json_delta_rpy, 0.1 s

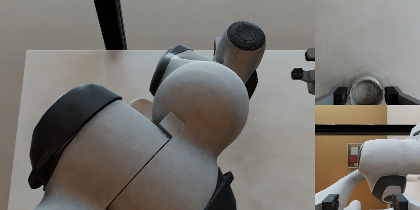R 457 -244 286, -1 100 -1, 0 -1 -100, 62. L 507 -142 19, 0 0 -100, 100 0 0, 45. Camera 143 14 915, 35 0 -94, 0 -100 0

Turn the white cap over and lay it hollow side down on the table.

{"right": {"grip": 0.79}, "left": {"position": {"x": 0.1, "y": 0.3, "z": 9.2}, "rotation": {"roll": 0.3, "pitch": 0.0, "yaw": 0.0}, "grip": 0.79}}
